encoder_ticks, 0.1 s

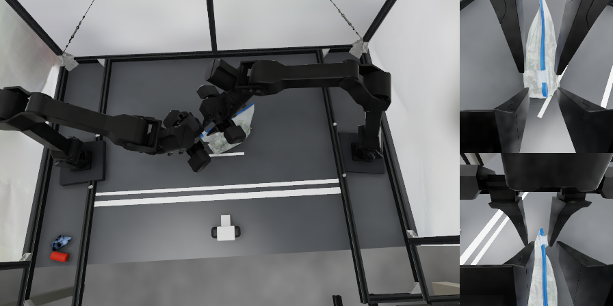R joints -7 113 95 -36 -25 -34, 39 36 162, -30 61 -73, 88 48 4, 25. L joints -12 95 62 -21 -24 -30, 23 55 125, 35 -57 -74, -85 -52 0, 31. Camera -289 -30 876, 33 0 -94, -3 -100 -2
1969,3331,3125,1640,1762,1663,25,1907,3133,2753,1807,1771,1704,31

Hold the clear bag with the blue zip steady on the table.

1974,3336,3130,1647,1762,1668,26,1908,3140,2756,1816,1770,1705,32
